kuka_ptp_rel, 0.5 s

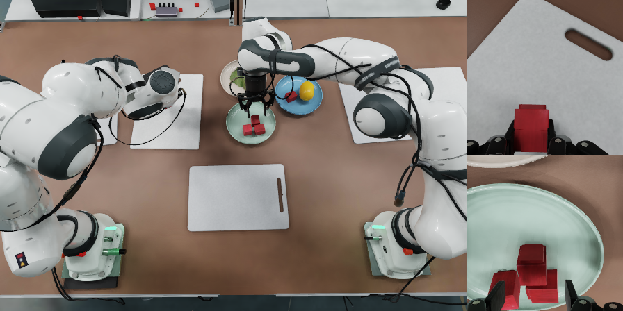R joints 30 57 16 -64 4 95 34, 451 -61 62, -49 -7 -87, 12 -99 1, 63. L joints -67 25 38 -136 29 165 -92, 510 304 57, 36 21 -91, 51 -86 1, 32. Camera -92 26 1038, 36 1 -93, -1 -100 -1

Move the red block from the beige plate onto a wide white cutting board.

R: PTP_REL {A1 -0.37, A2 0.12, A3 0.57, A4 0.05, A5 -0.43, A6 0.04, A7 0.19}
R: GRIP(62.9)
L: GRIP(0.5)
